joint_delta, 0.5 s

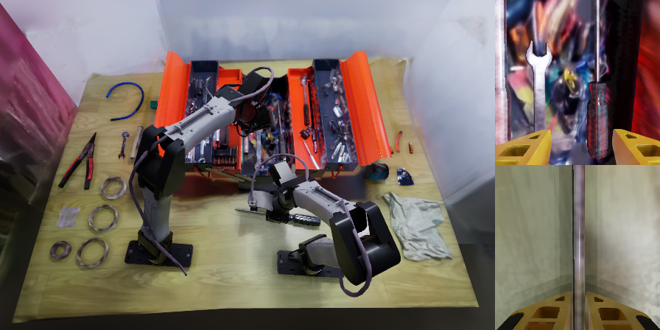R joints 28 72 28 -38 -13 -55, 151 -106 17, 2 28 -96, 99 -10 -1, 7. L joints -34 112 100 -46 5 -46, 401 -62 169, 38 -36 -85, 9 -90 42, 41. Camera -182 -37 913, 50 2 -87, 6 -100 2

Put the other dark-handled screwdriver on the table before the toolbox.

R506502502503496503551 L491602556537539486499
